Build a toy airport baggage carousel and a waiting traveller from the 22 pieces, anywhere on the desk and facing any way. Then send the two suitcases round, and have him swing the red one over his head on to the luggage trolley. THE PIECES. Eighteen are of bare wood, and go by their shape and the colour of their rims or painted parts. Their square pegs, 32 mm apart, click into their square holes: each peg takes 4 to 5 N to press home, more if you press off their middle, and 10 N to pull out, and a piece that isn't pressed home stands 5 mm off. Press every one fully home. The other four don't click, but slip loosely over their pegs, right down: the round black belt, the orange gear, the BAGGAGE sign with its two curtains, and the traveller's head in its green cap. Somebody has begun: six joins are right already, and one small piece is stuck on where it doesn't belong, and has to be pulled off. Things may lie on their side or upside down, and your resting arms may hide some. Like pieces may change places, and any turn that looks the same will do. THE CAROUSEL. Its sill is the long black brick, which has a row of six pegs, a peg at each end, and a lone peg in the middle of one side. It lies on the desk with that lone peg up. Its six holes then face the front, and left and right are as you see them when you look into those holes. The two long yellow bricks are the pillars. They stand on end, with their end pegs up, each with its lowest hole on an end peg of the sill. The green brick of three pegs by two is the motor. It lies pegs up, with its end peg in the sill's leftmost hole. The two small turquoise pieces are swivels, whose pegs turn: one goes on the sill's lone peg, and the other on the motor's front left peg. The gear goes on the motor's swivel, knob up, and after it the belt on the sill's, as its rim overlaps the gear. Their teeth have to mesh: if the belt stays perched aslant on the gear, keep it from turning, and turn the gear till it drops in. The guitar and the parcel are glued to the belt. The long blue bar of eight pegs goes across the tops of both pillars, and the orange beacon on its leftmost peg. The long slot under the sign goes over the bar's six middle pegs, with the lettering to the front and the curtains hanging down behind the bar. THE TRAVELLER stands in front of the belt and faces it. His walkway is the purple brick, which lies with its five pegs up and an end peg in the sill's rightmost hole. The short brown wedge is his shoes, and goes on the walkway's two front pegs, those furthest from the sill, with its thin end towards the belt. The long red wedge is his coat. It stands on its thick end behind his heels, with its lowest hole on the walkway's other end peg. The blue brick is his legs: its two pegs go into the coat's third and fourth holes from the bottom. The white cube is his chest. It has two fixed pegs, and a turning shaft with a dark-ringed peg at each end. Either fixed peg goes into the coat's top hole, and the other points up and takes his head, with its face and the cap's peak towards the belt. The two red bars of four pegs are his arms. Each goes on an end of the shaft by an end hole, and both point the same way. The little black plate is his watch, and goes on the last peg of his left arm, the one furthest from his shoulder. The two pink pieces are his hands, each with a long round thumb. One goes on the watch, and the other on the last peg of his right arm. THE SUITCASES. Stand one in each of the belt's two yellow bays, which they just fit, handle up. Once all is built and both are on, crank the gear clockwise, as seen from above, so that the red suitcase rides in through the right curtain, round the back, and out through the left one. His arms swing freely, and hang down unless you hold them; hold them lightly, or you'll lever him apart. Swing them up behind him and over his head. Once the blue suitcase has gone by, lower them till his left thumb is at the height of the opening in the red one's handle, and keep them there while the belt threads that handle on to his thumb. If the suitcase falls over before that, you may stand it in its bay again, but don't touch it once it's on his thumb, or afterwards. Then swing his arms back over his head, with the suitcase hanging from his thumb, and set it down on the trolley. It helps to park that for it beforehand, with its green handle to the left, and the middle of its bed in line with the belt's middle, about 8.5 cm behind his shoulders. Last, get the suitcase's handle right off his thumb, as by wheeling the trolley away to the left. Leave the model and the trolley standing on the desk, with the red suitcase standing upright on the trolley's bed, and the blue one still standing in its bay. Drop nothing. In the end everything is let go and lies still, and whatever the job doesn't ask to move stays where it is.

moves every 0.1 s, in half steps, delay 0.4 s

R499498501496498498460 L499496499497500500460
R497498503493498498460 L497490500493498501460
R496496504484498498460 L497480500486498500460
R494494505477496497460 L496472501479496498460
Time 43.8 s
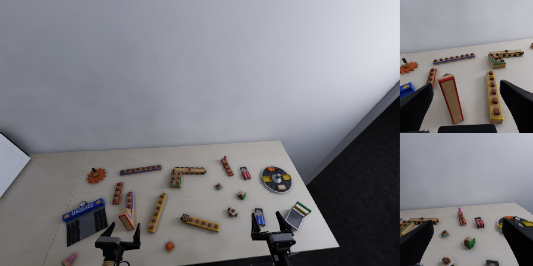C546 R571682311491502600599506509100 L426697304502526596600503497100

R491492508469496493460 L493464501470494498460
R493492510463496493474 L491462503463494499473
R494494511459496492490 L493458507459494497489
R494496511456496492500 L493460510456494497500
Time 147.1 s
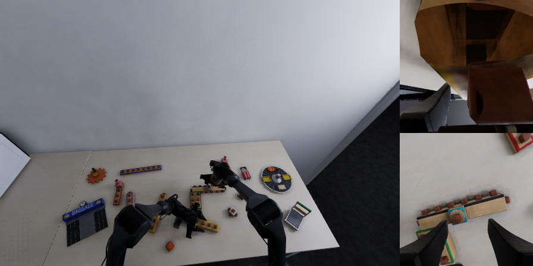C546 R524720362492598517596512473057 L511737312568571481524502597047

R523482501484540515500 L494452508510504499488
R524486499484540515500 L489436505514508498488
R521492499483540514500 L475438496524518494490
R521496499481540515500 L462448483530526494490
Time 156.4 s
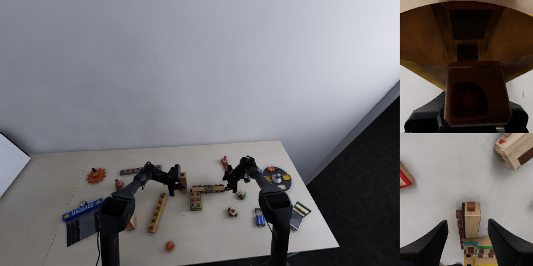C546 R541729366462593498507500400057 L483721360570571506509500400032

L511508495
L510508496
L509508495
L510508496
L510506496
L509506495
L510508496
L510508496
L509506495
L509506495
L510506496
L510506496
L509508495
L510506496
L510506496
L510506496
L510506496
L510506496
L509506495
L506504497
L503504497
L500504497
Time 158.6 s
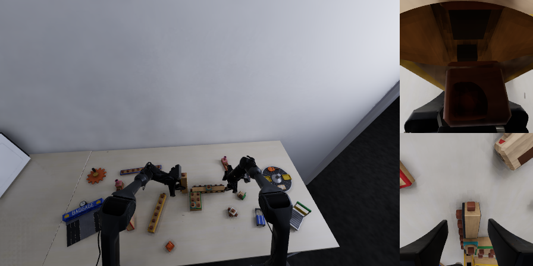C546 R541729366462593498507500400057 L484722360571571506508500400032

L500504497
R493516501 L500504497
R489528500 L500504497
R486534500 L500504497
R487538501 L500504497
R489538505 L500504497
R491534505500502500500
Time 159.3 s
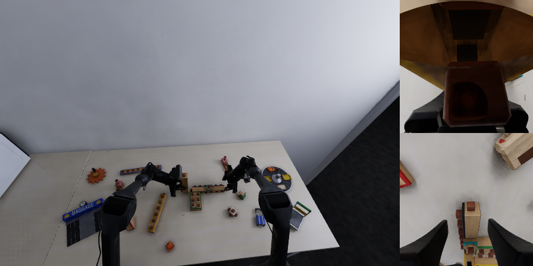C546 R541729365462592497507500400057 L484722360571570506508500400032

R493532504
R496528504
R494528503
R493528504
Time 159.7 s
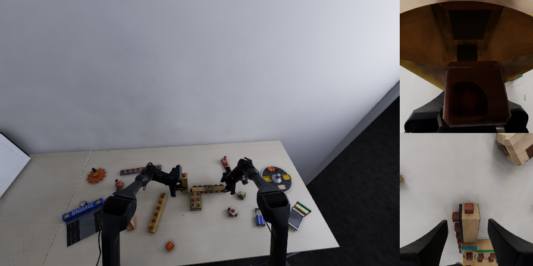C546 R539733365462592497507499400057 L484722360571570505508499400032

R494526503
R497522503
R498518504
R500516506
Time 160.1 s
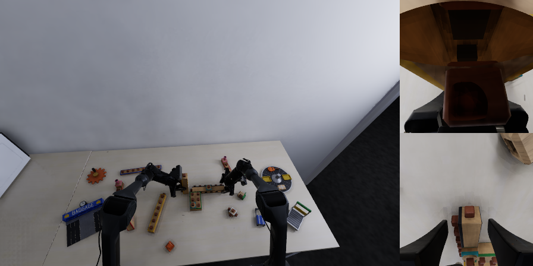C546 R538735365462592497506499400057 L484723360571570505508499400032

R501516504
R500514506503502500472
R500512506503502500472
R501512504500500500485
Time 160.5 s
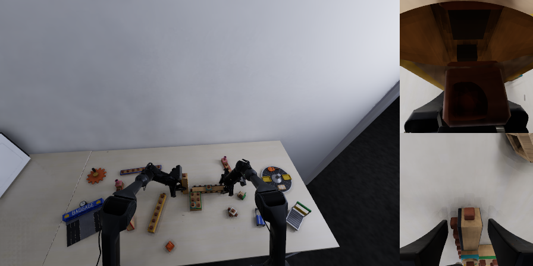C546 R537737364462592496506499400057 L484723360571570505508499400032

R501512504500500500488
R501512504500500500488
R500512506503502500488
R500512506
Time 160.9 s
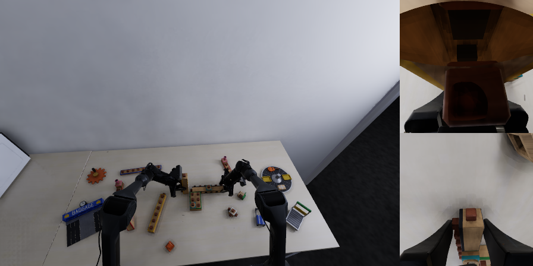C546 R537737365462592497506499400043 L484723360571570505508499400032

R500512506
R500512503
R500512503
R500512503
R500512503
R501512504
R500512503
R500512503500500500517
R501512504500500500517
R501510504500500500512
R501506501
R500504503
R501504501
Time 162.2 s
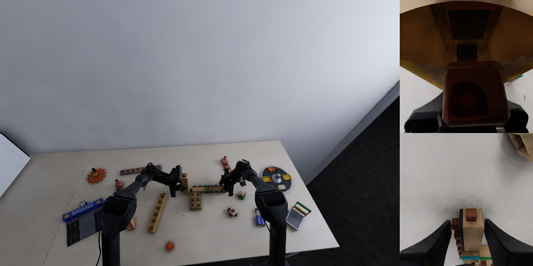C546 R537737365461592497506499400057 L484723360571570505508499400032

R501504501
R508490503
R517476503
R524454502501496499500
R531434504504494499500
R527434497510480499500
R520446489514468500500
R515460483517458500500
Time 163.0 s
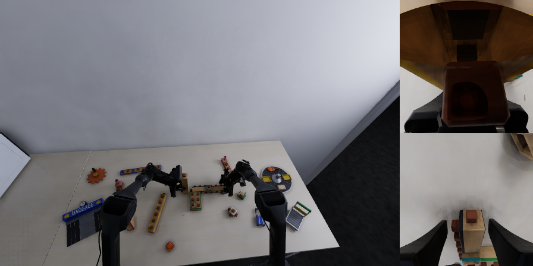C546 R537736365461592497506499400059 L484723360571570505508499400032

R512470478518456502500
R511476473518456502500
R509476475517456503500
R505476476517456503500
